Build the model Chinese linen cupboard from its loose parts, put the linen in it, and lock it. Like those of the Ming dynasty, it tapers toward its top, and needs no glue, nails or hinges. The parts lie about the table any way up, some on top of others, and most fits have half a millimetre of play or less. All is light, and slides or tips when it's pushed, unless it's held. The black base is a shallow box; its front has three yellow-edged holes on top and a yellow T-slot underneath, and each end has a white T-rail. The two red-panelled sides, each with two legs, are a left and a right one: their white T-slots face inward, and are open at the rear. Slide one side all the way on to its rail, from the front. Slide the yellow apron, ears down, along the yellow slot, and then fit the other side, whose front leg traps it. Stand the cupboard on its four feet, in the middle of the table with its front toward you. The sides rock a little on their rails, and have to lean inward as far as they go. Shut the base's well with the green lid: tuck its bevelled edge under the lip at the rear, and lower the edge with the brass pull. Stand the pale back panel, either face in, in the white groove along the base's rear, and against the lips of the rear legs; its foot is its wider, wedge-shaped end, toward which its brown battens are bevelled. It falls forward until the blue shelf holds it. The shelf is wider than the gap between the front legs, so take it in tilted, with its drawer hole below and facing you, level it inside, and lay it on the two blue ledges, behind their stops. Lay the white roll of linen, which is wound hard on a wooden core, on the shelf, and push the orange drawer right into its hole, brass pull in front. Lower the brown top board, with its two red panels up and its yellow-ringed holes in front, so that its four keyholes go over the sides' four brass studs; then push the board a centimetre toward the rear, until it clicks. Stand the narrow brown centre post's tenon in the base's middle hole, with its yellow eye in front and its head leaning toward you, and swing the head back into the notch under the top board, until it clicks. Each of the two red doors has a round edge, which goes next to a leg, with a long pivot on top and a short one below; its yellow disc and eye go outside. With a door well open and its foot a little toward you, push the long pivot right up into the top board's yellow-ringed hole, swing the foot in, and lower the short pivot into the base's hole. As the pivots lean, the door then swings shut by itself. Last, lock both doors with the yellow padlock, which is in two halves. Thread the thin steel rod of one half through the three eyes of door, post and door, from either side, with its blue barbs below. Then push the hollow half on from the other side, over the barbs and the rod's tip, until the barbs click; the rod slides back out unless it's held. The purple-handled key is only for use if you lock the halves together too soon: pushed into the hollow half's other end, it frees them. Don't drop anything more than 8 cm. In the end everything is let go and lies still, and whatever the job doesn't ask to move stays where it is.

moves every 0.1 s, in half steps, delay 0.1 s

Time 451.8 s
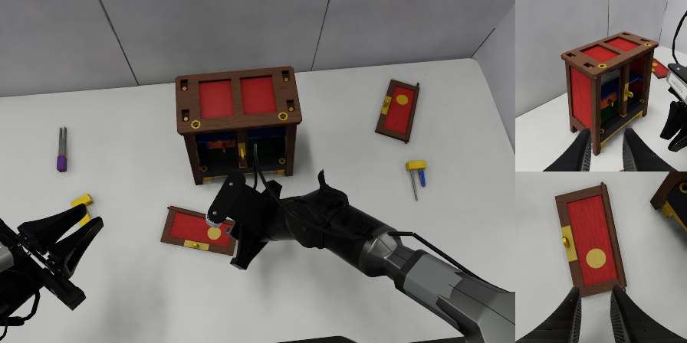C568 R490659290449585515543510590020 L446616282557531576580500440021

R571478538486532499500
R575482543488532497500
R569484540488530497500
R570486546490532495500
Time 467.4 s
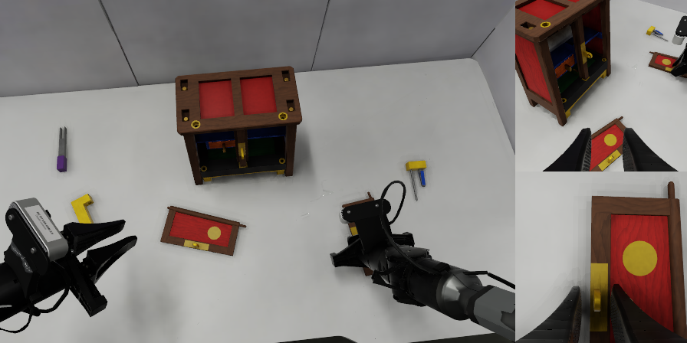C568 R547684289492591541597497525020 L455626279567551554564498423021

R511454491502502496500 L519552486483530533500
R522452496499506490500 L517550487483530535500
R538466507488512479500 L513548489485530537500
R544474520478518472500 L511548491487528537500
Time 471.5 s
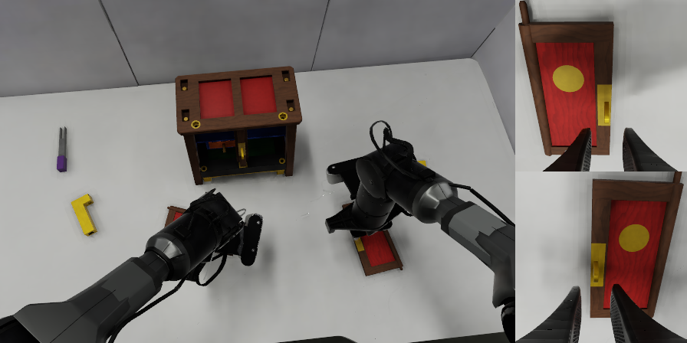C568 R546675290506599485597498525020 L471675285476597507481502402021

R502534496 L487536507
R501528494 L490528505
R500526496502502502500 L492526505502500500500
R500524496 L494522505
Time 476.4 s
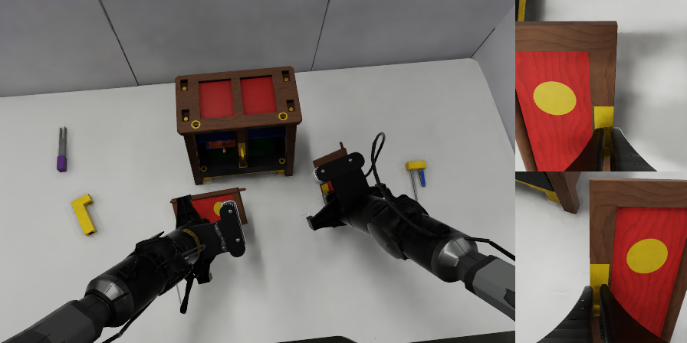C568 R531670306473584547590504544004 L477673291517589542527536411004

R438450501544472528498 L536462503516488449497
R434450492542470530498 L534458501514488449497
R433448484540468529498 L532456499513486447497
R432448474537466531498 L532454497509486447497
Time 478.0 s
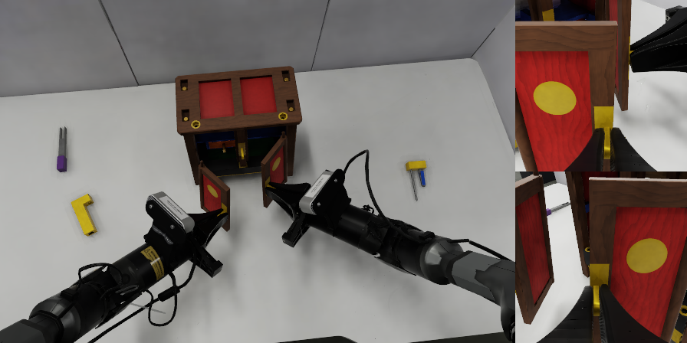C568 R504655305418530549554515583004 L484656295566543561572488431004

R494488497504496502498 L508478525505504492497
R494486497504496502498 L507482515505504492497
R494486497504496504498 L507482513504504494497
R496486498504496502498 L507484513504504494497
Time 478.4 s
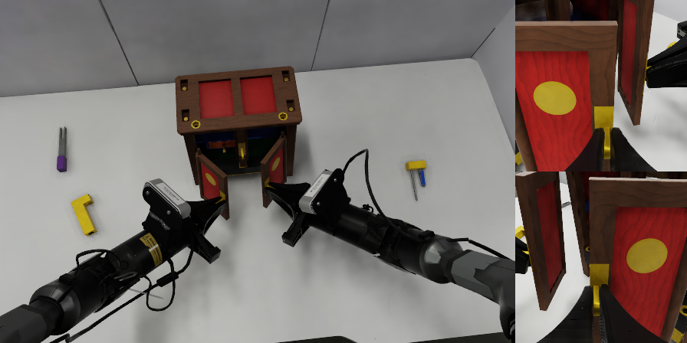C568 R504655304418531548554515583004 L483655299567542562571487431004

R498488500 L509482515505504492497
R498490500 L507482515505504492497
R498490500 L509482515505504492497
R498492500 L509480509504504494497
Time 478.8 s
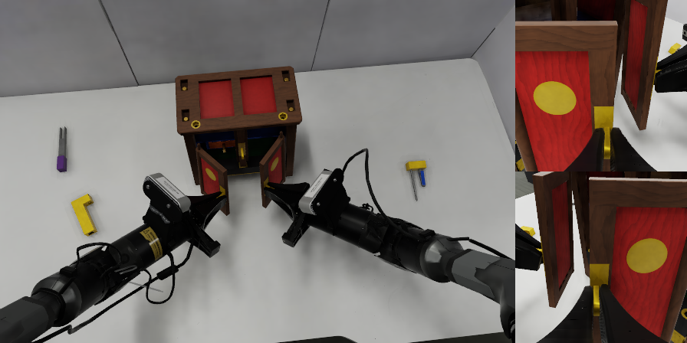C568 R504654304417530547553514584004 L483656301567542561571486431004

R500494500 L510480503504504494497
L510482499504504494497
L510484499504504494497
L510484499504504494497
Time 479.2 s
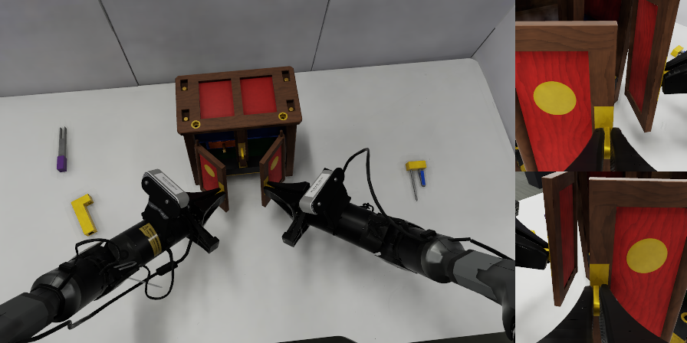C568 R503653304417529547552514584004 L483655302567541562571486431004

L510482499504504494497
L508484499504504494497
L506488499
L504490500
L502494500
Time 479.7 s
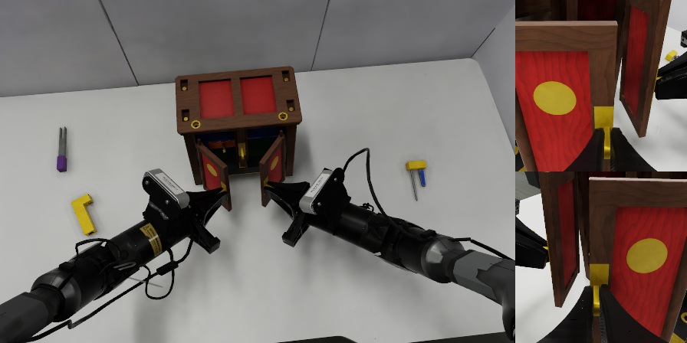C568 R503653304417529547552514584004 L484654302569539561570485430004

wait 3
R500500504 L498498504
R501500510 L497496510
R501502514 L497496514
R503504516 L497498514
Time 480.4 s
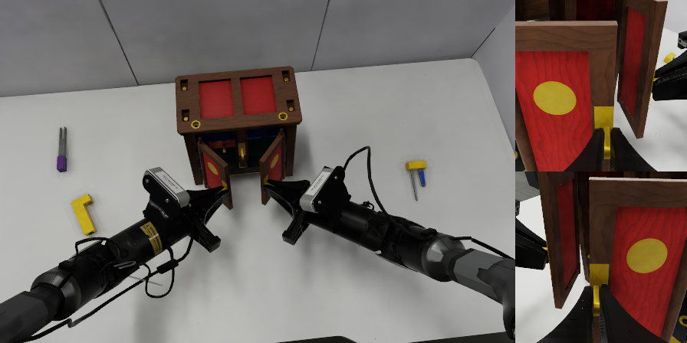C568 R503653305417528547552514584004 L485653303570538561569485430004

R503508514 L497502514
R503510514 L495506514
R501506512 L495506510
R501502510 L495504508
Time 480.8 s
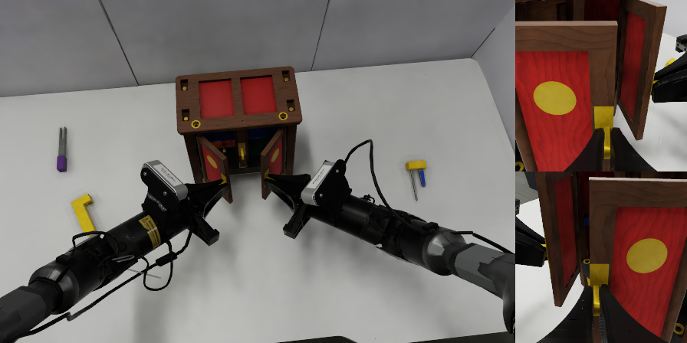C568 R504652307416528547552514584004 L484651305571536561569485429004

R501502506 L497504506
R502504504 L498504504
R502506502 L498506504
R502506500 L496506504
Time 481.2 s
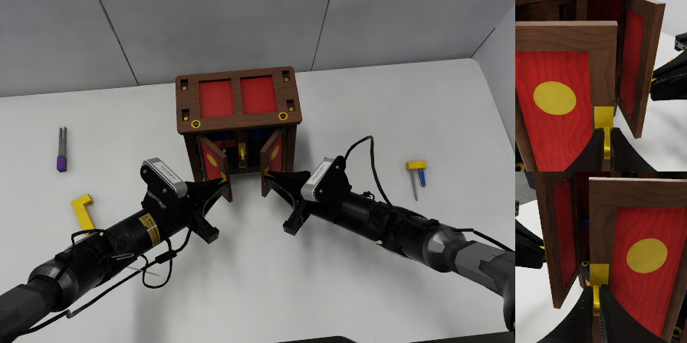C568 R504651308416528547552514584004 L484651306571537560569484429004

R502506500 L496506504
R502506500 L496506504
R500504500 L498504502
L498504502
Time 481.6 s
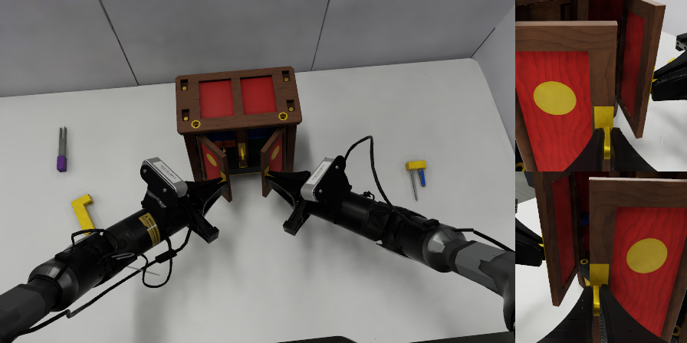C568 R504652308417529547552514584004 L484651306570537561569485429004

L498504500
L498504500
L498504500
L498504500
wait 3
R500500500 L498498498
R500496500 L498494498500498502497
R500494500 L498490498
R502492500502498502498 L500486500
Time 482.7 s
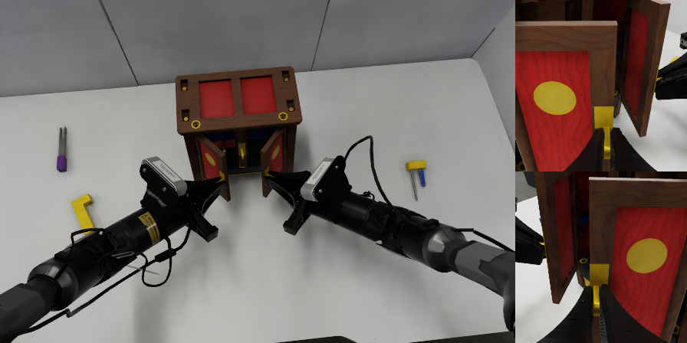C568 R504652308417529547553514584004 L483652306569539561570485430004

R500488500 L502478502
R500484500 L504474502504502498497
R498478502 L504476502
R498476504 L504480502
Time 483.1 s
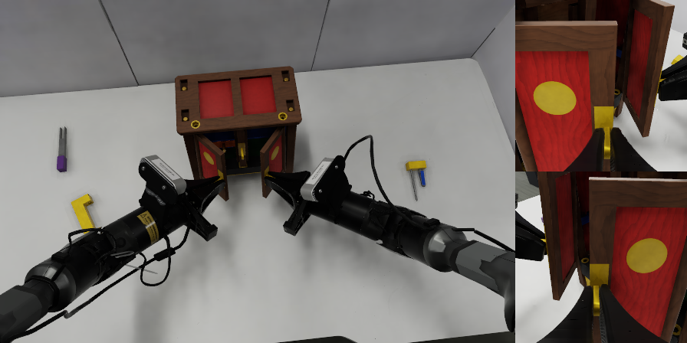C568 R504652308416529546552514584004 L483651306568540561571486431004

R500482504 L502482502
R500486502 L502482502
R500486502 L502482500
R500486502 L502482500
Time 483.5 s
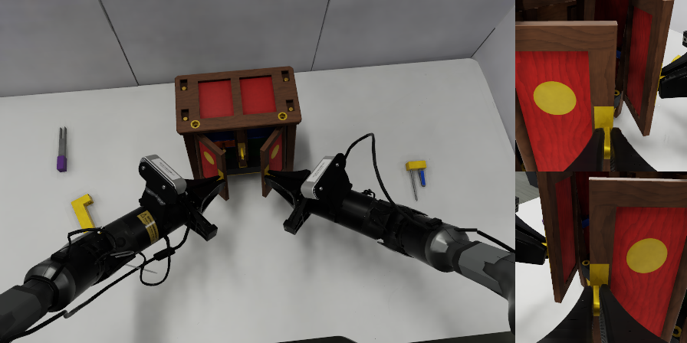C568 R504651308416529546552516584004 L483651306569539561570486430004

R500486504 L502484500
R500488504 L502490500
R500490502 L502496500
R500494500
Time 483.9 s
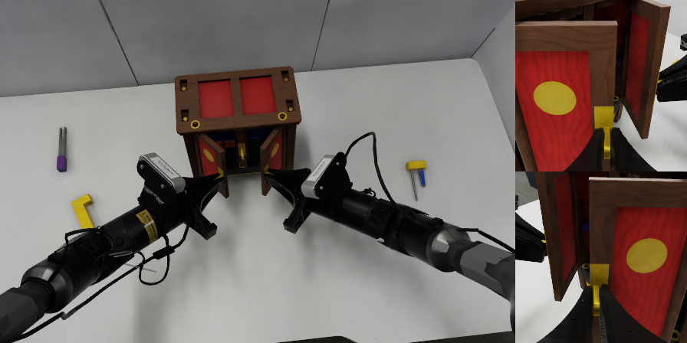C568 R503649308416528547552515584004 L483649307569538562570487430004

hold
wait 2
R498506498502500498498 L502504498
R498514498 L504510498500500498497
R502516502508502499498 L504512500506500499497
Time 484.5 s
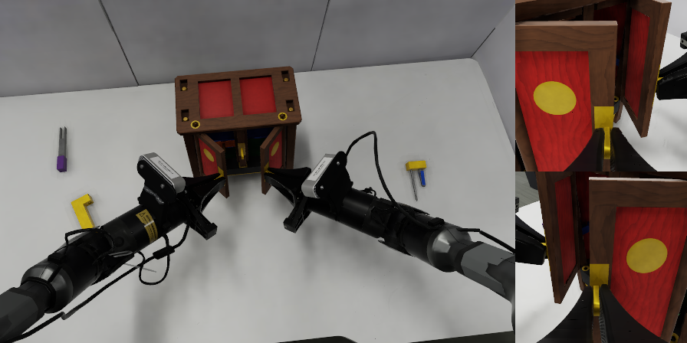C568 R504649309416528547552514584004 L483648307569538562570487430004

R505516508512504499498 L506516501510500499497
R505518508512504501498 L504518500512500501497
R503518508512502501498 L504518502514500501497
R504514504508502503498 L502516498508500501497
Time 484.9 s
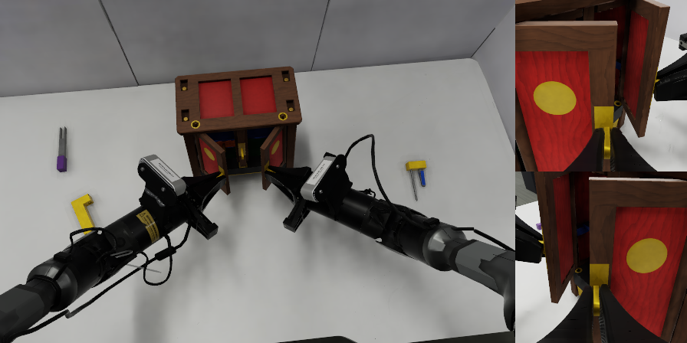C568 R504649310417525549552508585004 L483649307569534564570490429004

R504514500 L504514496
R504512498 L504514494
R504512498 L505514492
R504514498 L503516492
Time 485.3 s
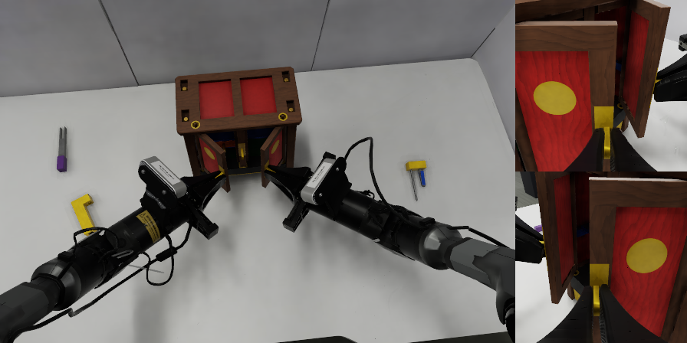C568 R504650311416522550552504585004 L483649308569532565570493429004

R504516498 L503520492
R504518498 L498520496
R504520498 L494522497
R502518498 L494518499500498504497
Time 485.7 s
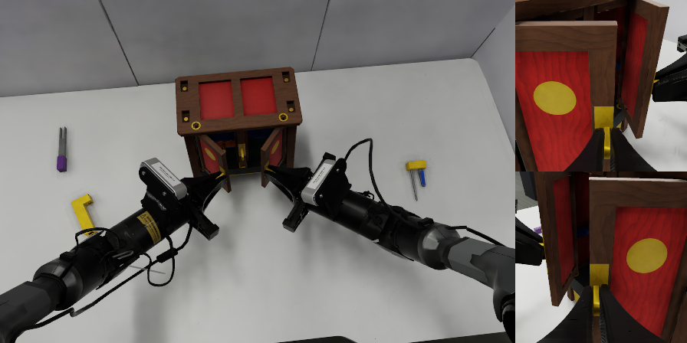C568 R504650311416521550552504585004 L484650308570531565570493429004

R500514500496500498498 L494514501
R500512498 L494512501
R500512498 L496512502
R500510498 L496512500
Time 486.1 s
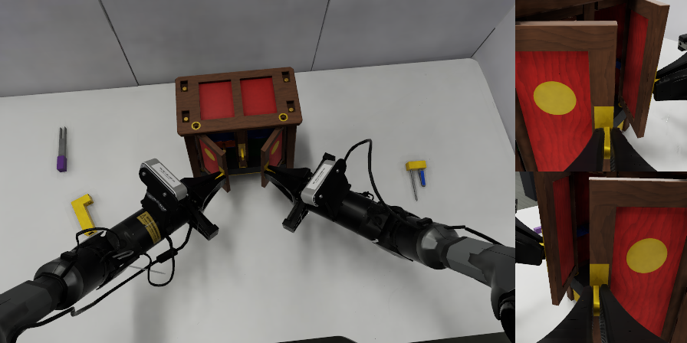C568 R504651311416521550552504585004 L483650308569531565570494429004

R500510498 L496512500
R500512500 L496512500
R500510498 L496512500
R500508498 L496512500
R500504500 L496510500
L496508500
L498508500
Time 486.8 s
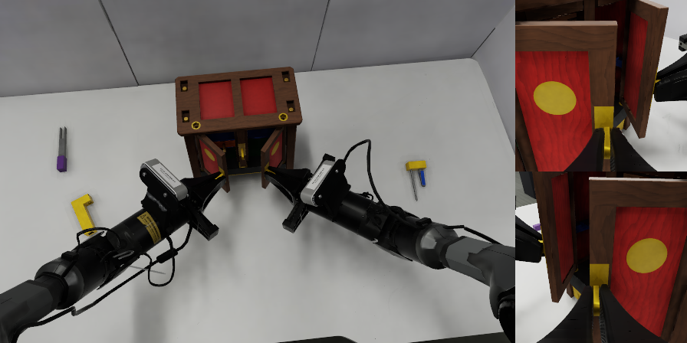C568 R504652311416522550552504585004 L483651308569531565570495429004

L498506500
L498506500
L498504500
L498504500
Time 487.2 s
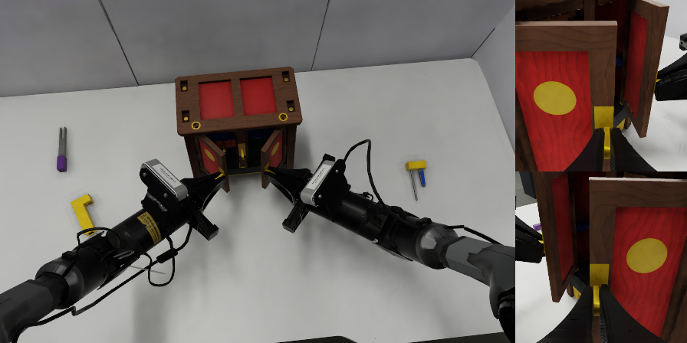C568 R504652311416522550552505585004 L483651308569531566570495429004

L498504500
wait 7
R500500500500500500514 L500502498500500500514
R500500500500500500508 L500502498500500500507
hold
L502492502
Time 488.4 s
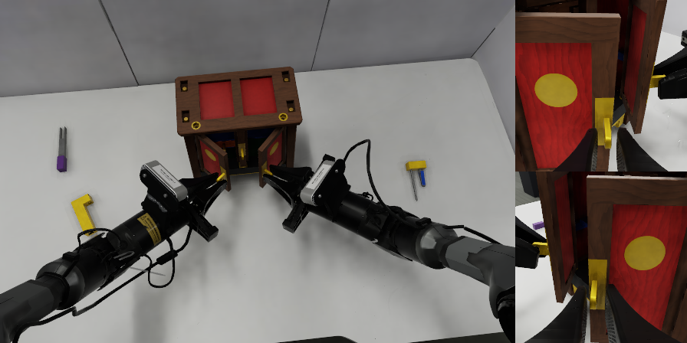C568 R504652311417523550553505585013 L483653308568533565571493429013

L502490502
L502490502
L502492502
L502492502
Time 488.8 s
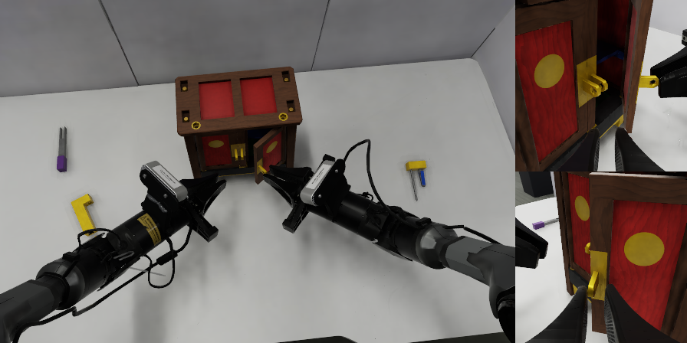C568 R504652311417523550553505585012 L483653308568533565571494430010

L504492502
L504492502
L502494502
L502494502
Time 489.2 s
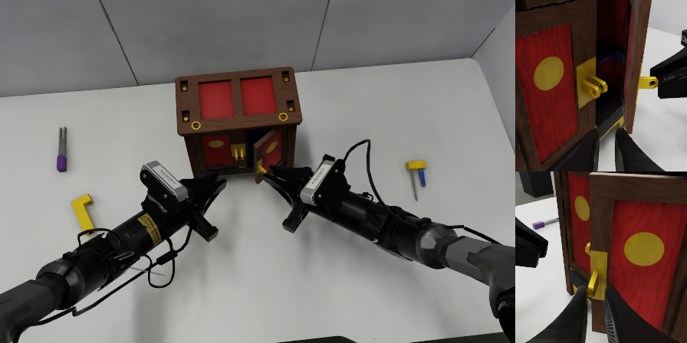C568 R504652311417523550553505585012 L483653308568532565570494429010

L502496502
hold
hold
hold
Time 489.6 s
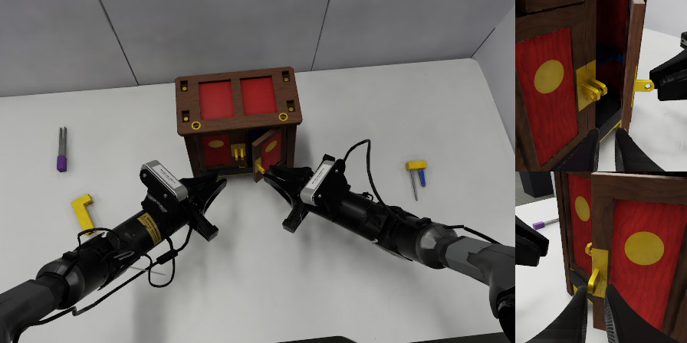C568 R504652311417523550553505585012 L483652308569532566570495429010

hold
hold
hold
hold
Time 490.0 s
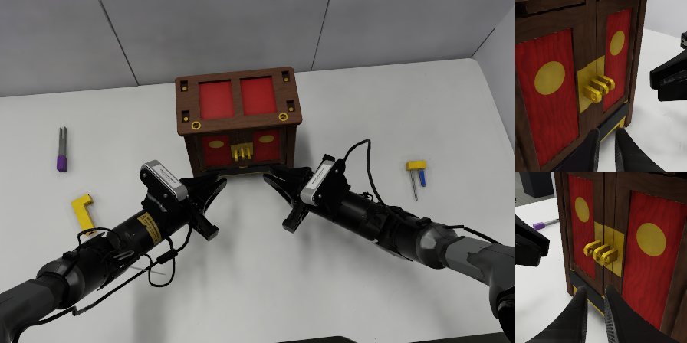C568 R504652311417522550553505585012 L483652308569532566570495429010

hold
hold
R515492489 L487492487
R528486478 L476482474498502500500
R550492474500502496500 L457484464496500502500
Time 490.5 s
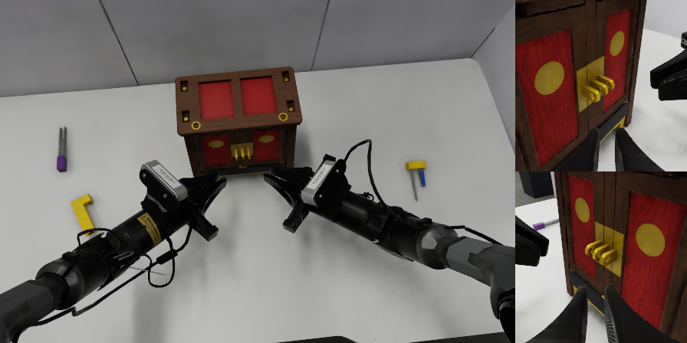C568 R504652311417522550553505585012 L483652308569532566570495429010

R564502475499504492500 L445490463494496505500
R564518499495512484507 L439510489491488511509
R558528521494518477507 L436522519487478513509
R548532530494518477505 L443530529487478515505
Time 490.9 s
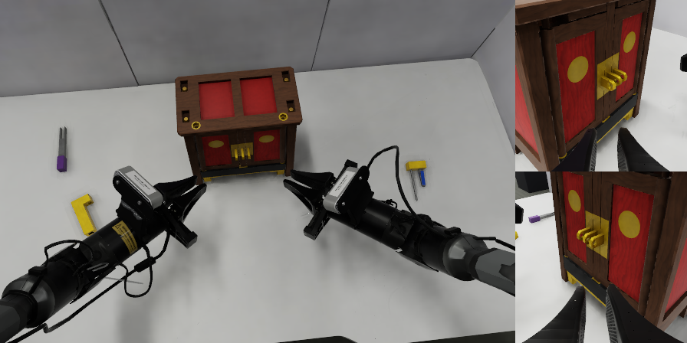C568 R512651308418525552554504584014 L475649305566533568573495431014

R551538537490522475506 L438532539485474515505
R556536547490526473505 L434534545485470517505
R551530542492524477500 L441534537485474515500
R555530543490524475500 L437540537481472514500
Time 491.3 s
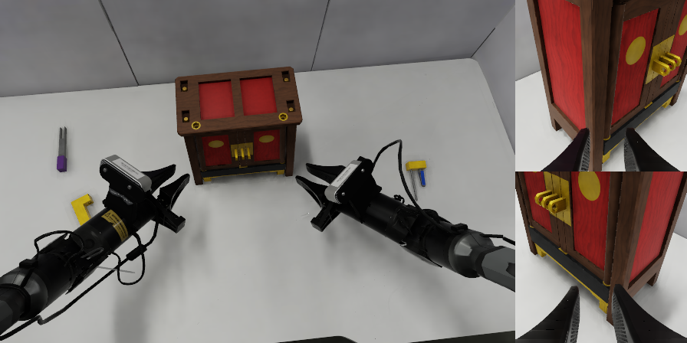C568 R519657312428538558562499578022 L466652311554541573581498441023

R559532543488526475500 L431544536479470516500
R553528537490524477500 L441540529481474514500
R559532537486526477507 L435542527479472512507
R565536538484528475507 L429544528477468512507
